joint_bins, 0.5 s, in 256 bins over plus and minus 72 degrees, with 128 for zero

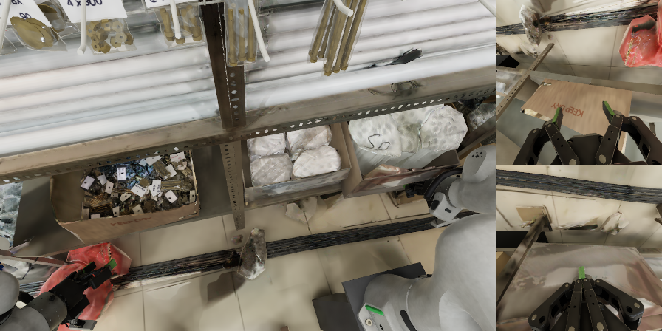R joints 95 -64 -151 -113 141 177 -41, 324 -657 104, 48 2 -88, -13 99 -5, 0. L joints -73 -81 142 -133 -122 180 34, 289 413 117, 60 -42 -68, 16 90 -41, 88. Camera 100 -10 1002, 43 -10 -90, -22 -98 0

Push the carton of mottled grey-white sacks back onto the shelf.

130 127 128 131 132 129 124 0 128 128 128 128 128 128 128 255
